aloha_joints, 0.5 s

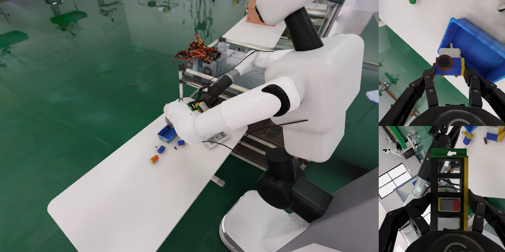R joints 73 -58 -52 53 -57 -65 117, 445 45 292, 15 90 -42, -54 -28 -80, 64. L joints -73 63 58 -54 118 40 33, 604 158 100, 52 -29 -81, -48 68 -55, 48. Camera -136 689 997, 50 -49 -71, -69 -72 0
[-1.276, 1.102, 1.017, -0.946, 2.061, 0.702, 0.585, 0.50, 1.271, -1.006, -0.902, 0.926, -0.990, -1.139, 2.040, 0.66]

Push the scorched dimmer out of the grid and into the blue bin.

[-1.267, 1.144, 1.014, -0.838, 2.003, 0.653, 0.683, 0.33, 1.272, -1.004, -0.902, 0.930, -0.989, -1.140, 2.045, 0.50]
